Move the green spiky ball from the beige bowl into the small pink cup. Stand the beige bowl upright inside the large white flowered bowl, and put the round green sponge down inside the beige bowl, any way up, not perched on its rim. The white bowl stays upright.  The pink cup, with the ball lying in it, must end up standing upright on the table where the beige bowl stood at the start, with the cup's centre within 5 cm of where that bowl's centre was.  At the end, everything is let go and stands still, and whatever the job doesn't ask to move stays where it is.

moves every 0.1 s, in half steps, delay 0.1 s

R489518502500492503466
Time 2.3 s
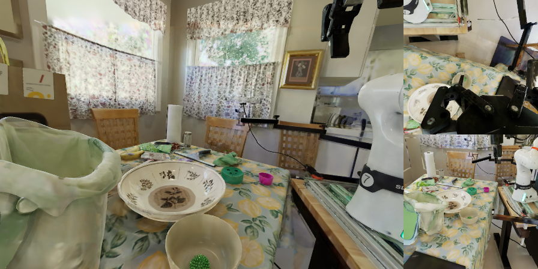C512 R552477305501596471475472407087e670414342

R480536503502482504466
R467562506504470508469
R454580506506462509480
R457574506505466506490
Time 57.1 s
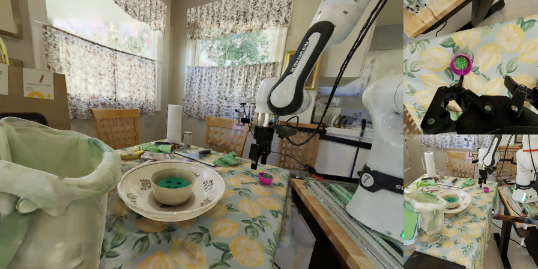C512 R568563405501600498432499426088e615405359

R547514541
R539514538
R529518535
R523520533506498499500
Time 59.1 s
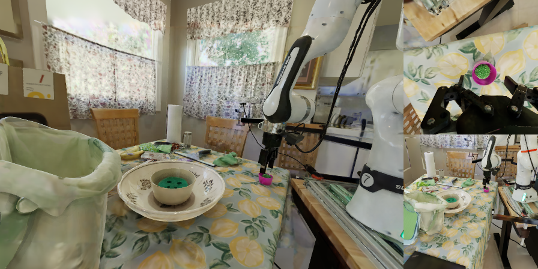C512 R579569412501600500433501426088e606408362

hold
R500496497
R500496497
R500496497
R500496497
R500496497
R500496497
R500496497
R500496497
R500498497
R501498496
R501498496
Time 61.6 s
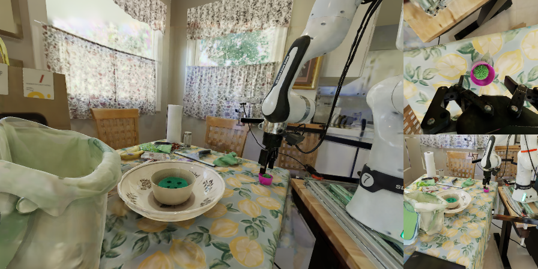C512 R578570410499600498432498426088e605408362

R498544513
R498544516
R498542516
R498536516
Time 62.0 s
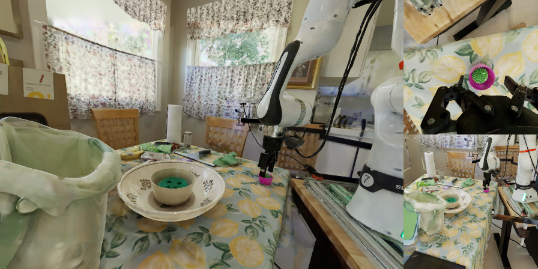C512 R578573410499600499433498426088e601410364

R499532512
R499530509
R500526507
R498524506
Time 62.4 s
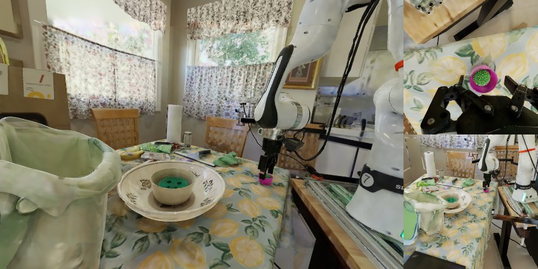C512 R579575410500600499433499426088e599411366

R498520506
R497518508
R497518508503498500460
R497516508503498500460
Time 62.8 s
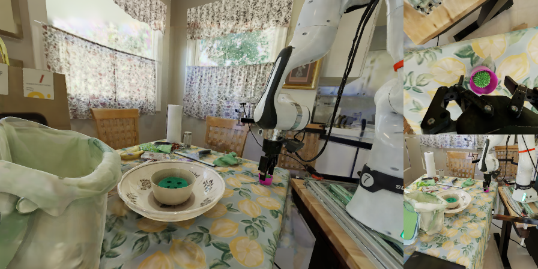C512 R579576410500600499433499426086e598412366

R499516509503498500460e470516508
R499516509502500497460e471514506
R497514508502500497460
R497510505502500497460
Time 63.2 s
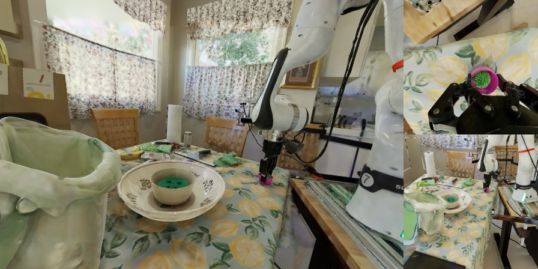C512 R579577410499600499433499426059e597412367

R497510505502500497460
R497510505502500497460
R497510505
R497510505
R494484498
R491456491
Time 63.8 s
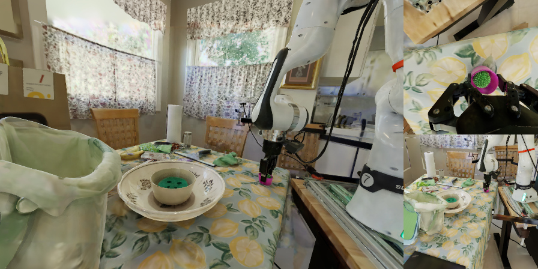C512 R579576410500600499434499425059e598412366

R481448465
R472444426
R464448389492504504490
R471460392490506507490
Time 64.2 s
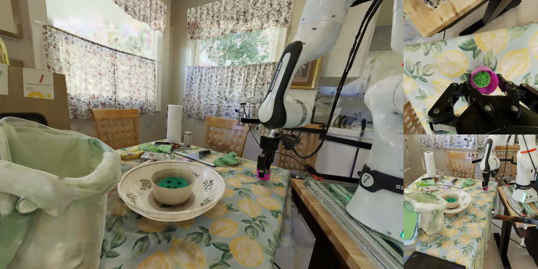C512 R575571410504600505436506424059e602409361

R474470384488506506490
R476476382488506506490
R473480378489506505490
R478482396490506503490
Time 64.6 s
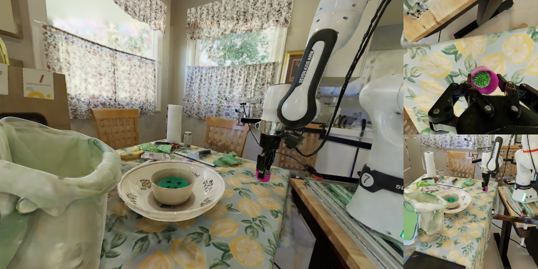C512 R570568398501600503435503424059e610406358

R476486395492506501490
R475486394493504500490
R472488387493504500490
R481490406494504498490
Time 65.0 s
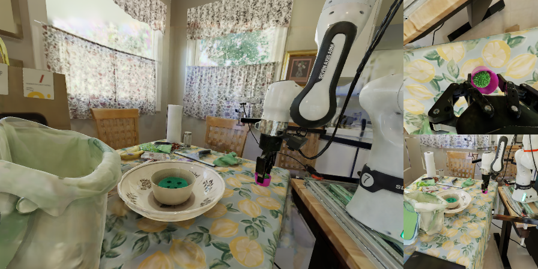C512 R565566385500600502435501424059e613405356

R481490406496504499490
R478490403497504498490
R474490395
R480490410
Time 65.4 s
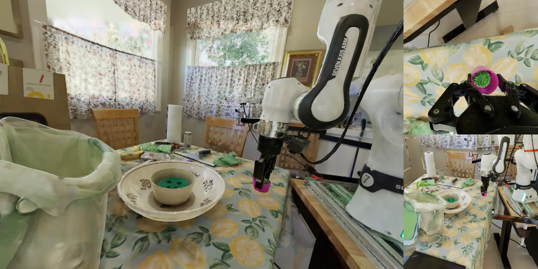C512 R559566374499600502434501424059e613405354

R478490413495504497490
R472490414495504497490
R464488409497506498490
R471490420498506496490
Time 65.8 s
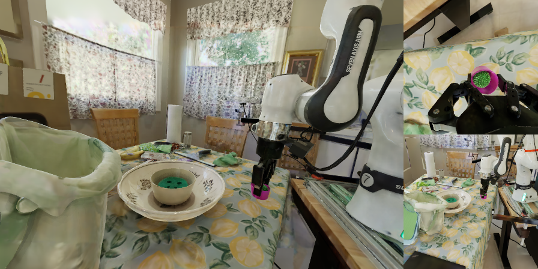C512 R553566363498600501435499424059e612405351

R467492422499506494490
R464494423497506493490
R455496419497506493490
R465500431499506494490
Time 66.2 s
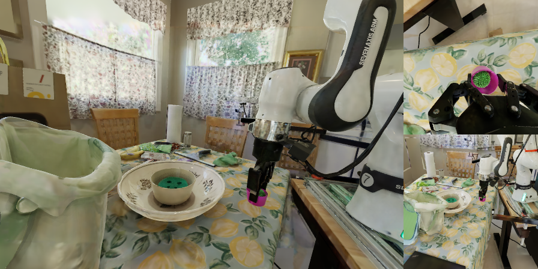C512 R547564352497600500435498424059e610405347

R463504432500506493490
R460504432500506493490
R452504426500506493490
R460504439500506493490
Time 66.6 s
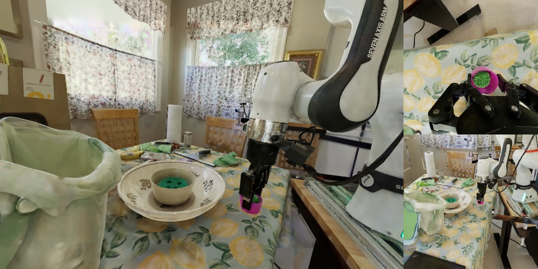C512 R539563342497600500435498424059e606406344

R456504437500506493490
R452504436500506493490
R444502431500506493490
R456504442500506493490
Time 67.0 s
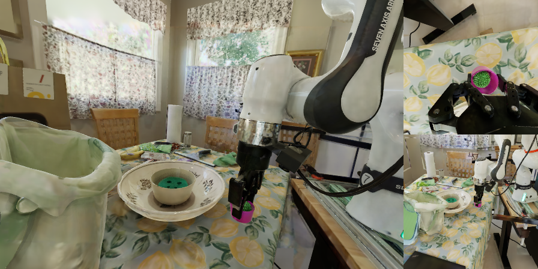C512 R532563335497600500435498424059e602407341

R454508440501506491490
R450510440501506491490
R443512432500506493490
R453510442500506493490
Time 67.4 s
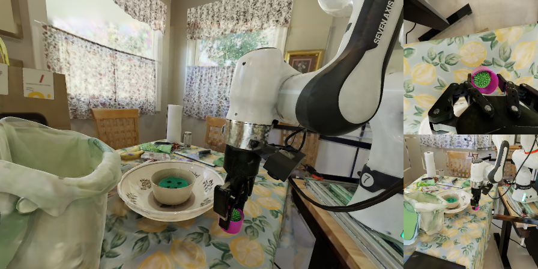C512 R522564325497600500436498424058e596410337

R456522444500506493490
R461528451502506494490
R464532455502508494490
R468530458502508494490
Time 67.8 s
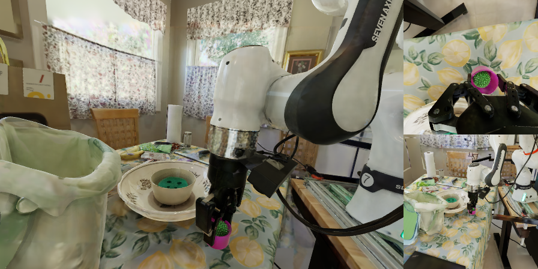C512 R515567318498600499436498423058e589414333

R474526464502508494490
R483516476502506494490
R492514484502506494490
R498514489501506496490
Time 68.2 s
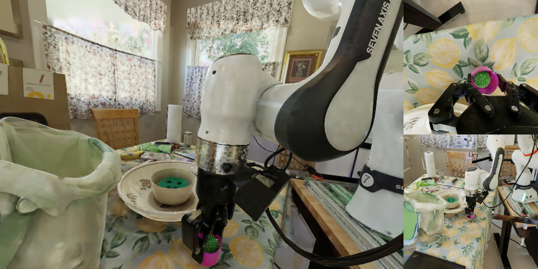C512 R511571315498600500435499424058e584417330

R504514491501506496490
R504514491501506496490
R501514491501506496490
R499514492500506497490
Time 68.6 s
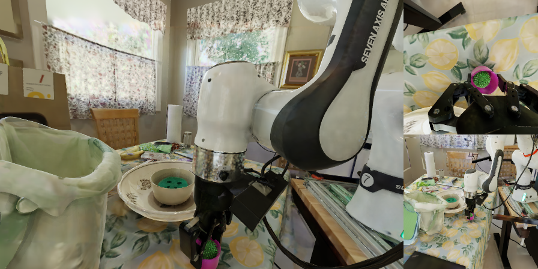C512 R511574314500600500435500424058e582419329

R499514492500506497490
R500508493
R499502494
R499498494
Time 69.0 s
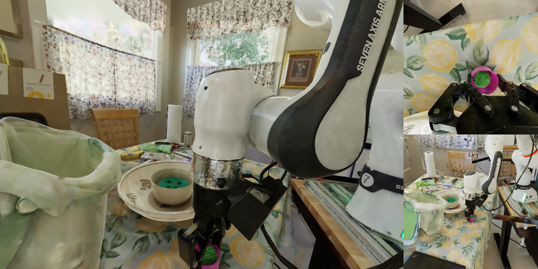C512 R511576314501600500435501424058e580421328

R498494496
R499494494
R501494496
R502496497
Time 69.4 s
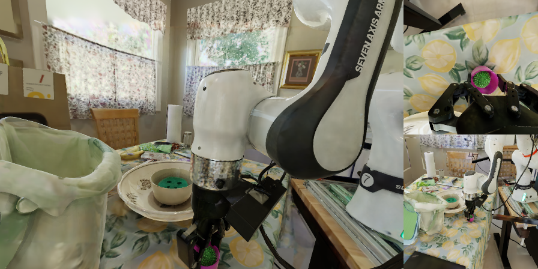C512 R511576313501600500434500425058e580421328

R504496498
R503496500
R503496500
R503496500
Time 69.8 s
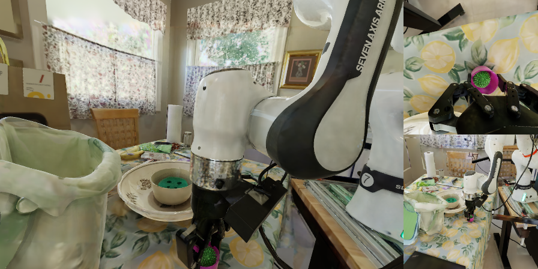C512 R511576313501600500433500426058e580421328

R503496500
R503496500
R503496500
R503496500
R502496501
R503496502
R503496502
R503498502
R503498502
hold
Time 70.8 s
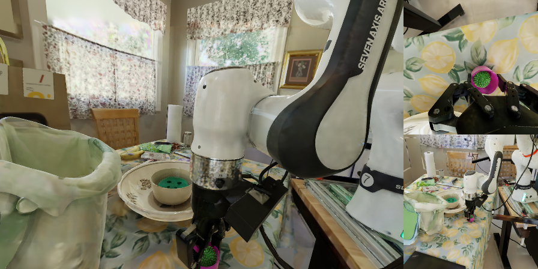C512 R511576313501600500433500426058e580421328

hold
hold
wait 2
R500500503500500500530
R502500501500500500530
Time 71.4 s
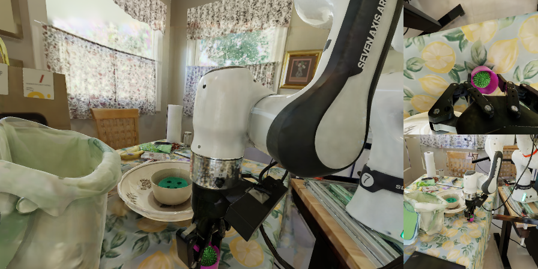C512 R511575313501600500433501426058e580421328

R502500501500500500530
R502500501500500500520
R502472501500500500511
R502442501
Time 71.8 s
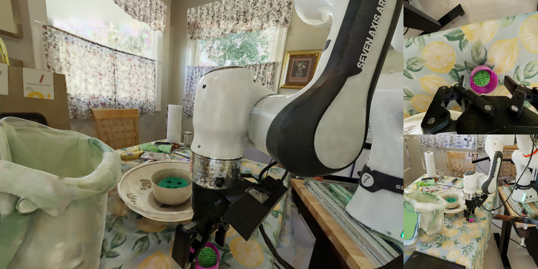C512 R511575313501600500433501426088e582419329

R501398498
R503362500
R504354501
R508360506
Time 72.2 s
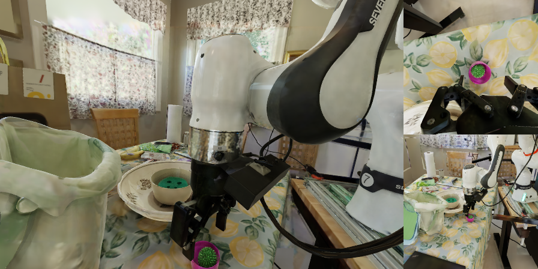C512 R510560312502600499433500426088e590414331

R509408509
R509452511
R507488510
R503508510506498502500
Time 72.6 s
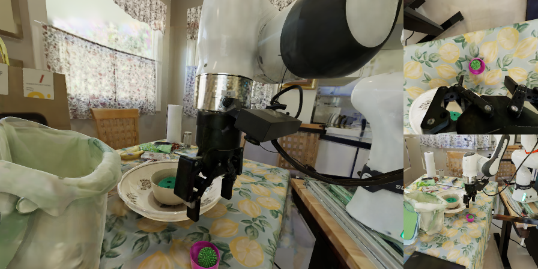C512 R511547312501600497433499426088e600408336

R499512509506498502500
R494508508506498502500
R491506506
R490506503
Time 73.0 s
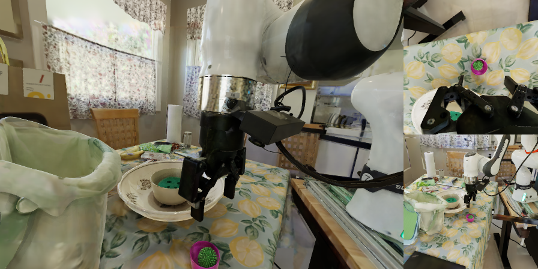C512 R512547313501600500433501426088e600408336

R490506500
R490506500
R491504499
R491504499
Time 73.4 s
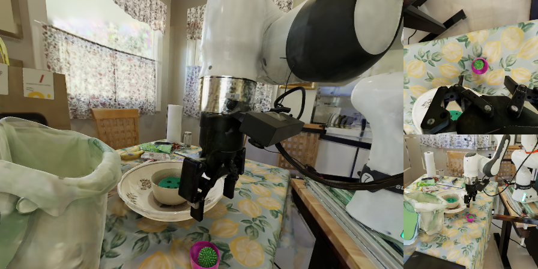C512 R512548313501600500433501426088e600408336

R491502499
R494500498
R494498498
hold
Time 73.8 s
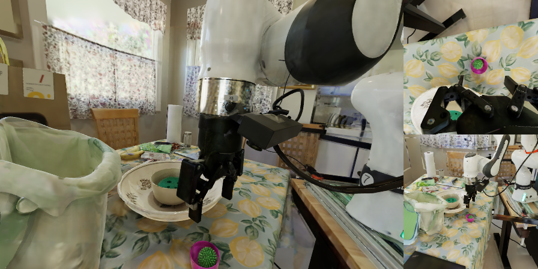C512 R511548313501600500433501426088e600408335

hold
hold
hold
hold
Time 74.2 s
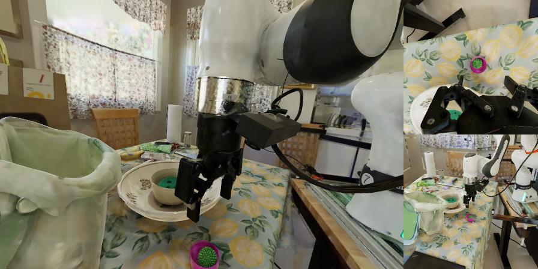C512 R511548313500600500433500426088e599409335

hold
hold
hold
hold
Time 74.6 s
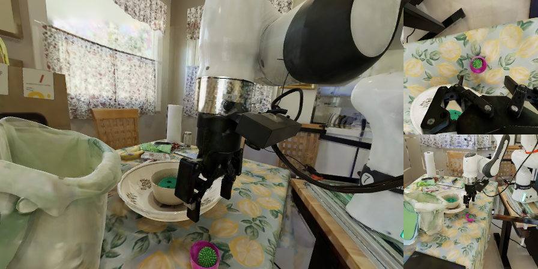C512 R511548313500600500433500426088e599409335

hold
hold
hold
hold
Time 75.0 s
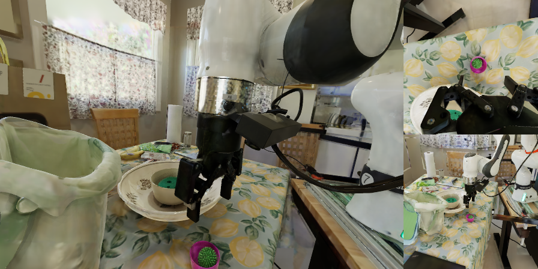C512 R511548313500600500433500426088e599409335

hold
hold
hold
hold
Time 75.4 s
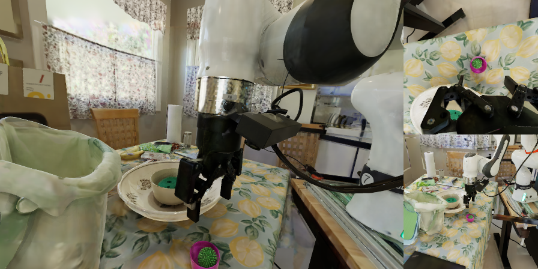C512 R511548313500600500433500426088e599409335

done
